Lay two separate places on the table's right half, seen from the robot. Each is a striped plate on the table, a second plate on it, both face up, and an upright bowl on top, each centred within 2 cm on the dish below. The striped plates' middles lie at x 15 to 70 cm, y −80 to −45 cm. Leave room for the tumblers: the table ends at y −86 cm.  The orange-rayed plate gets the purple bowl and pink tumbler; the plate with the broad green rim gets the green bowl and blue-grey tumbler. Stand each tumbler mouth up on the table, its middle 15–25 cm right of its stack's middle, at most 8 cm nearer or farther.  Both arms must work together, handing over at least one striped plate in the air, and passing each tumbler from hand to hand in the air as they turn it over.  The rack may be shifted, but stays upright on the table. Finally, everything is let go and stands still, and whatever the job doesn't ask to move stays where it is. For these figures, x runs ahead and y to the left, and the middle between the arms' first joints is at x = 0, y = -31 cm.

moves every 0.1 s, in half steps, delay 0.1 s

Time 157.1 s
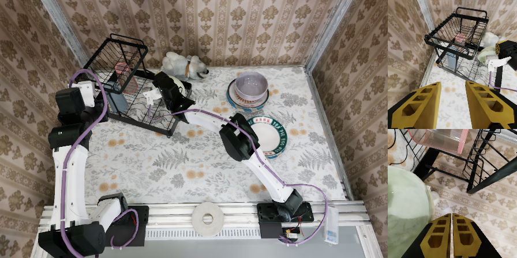C560 R458687427465512593466406499000 L413663369486558580599501516040

R500570500485502493500
R500570500485502493500
R500570500485502493500
R499560488497500496500
R499546478511498501500
R500532467522496504500
R499522460529496500500
R502512459529496498500
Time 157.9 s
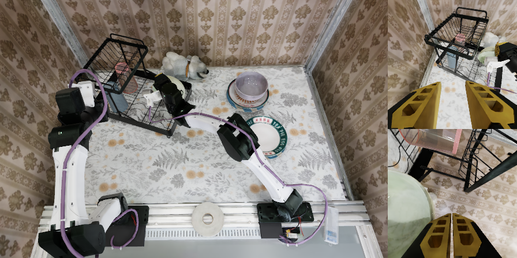C560 R458688425463501593473404490000 L413663369486558580599501516040

R505500460531496499500
R506492468527498499500
R505486471523498502500
R505482485517498501500
R504482495513498501500
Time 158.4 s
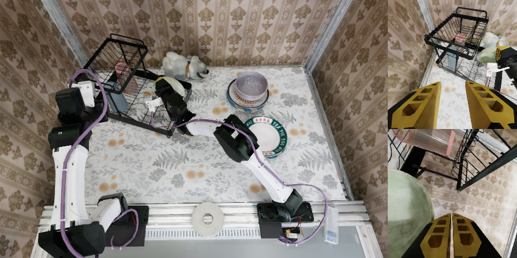C560 R459687421461486591475407475000 L413663369486558580599501516040

R505486503508498502500
R504488506506498501500
R507488514
R509486519
R507488519
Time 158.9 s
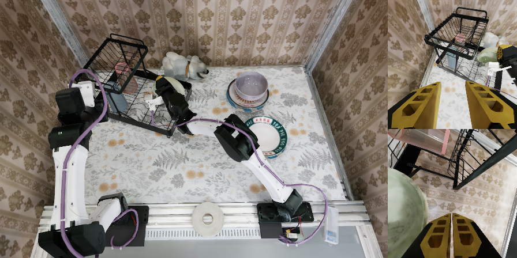C560 R460685422460482590476407471000 L413663369486558580599501516040

R503498517502500496500
R499518513499500493500
R496532509495498491500
R495538506493498490500
R494538504493500490500
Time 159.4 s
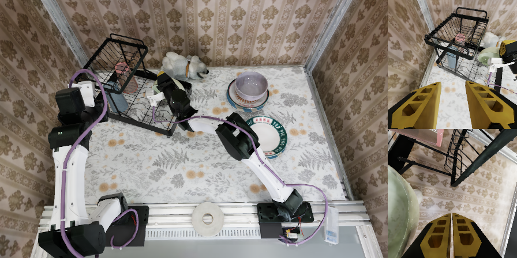C560 R461683424460481590477407470000 L413663369486558580599501516040

R495538502493500490500
R496540500493500490500
R496542500493500490500
R496544498493500490500
R496544498493500490500
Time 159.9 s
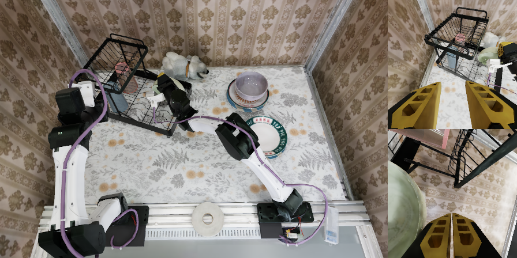C560 R461685425460483590475407472000 L413663369486558580599501516040

R496542498493500490500
R496540498495500491500
R496540498494500493500
R496538498494500493500
R496536498494500493500
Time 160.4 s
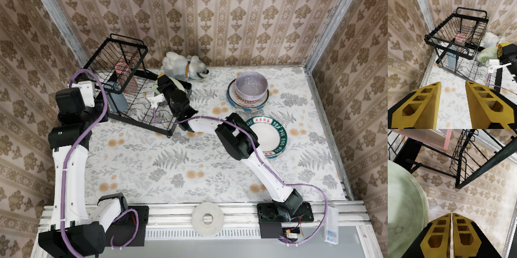C560 R461686425460484590475407472000 L413663369486558580599501516040

R496536498494500493500
R496536498494500493500
R496536498494500493500
R496536498494500493500
R496536498494500493500
R496534498494500493500
R496534498494500493500
R498534499494500493500
R498534499494500493500
R498534499494500493500
R498534499494500493500
R498534499494500493500
R498532499494500493500
R498532499494502493500
R499532502494502493500
R501532503494502493500
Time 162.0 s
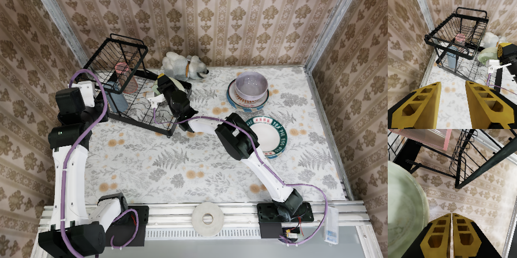C560 R461686425459483590475407471000 L413663369486558580599501516040

R503532504494502493500
R501532503493502492500
R501532503493502492500
R502512481497502496514
R503494460500500500508
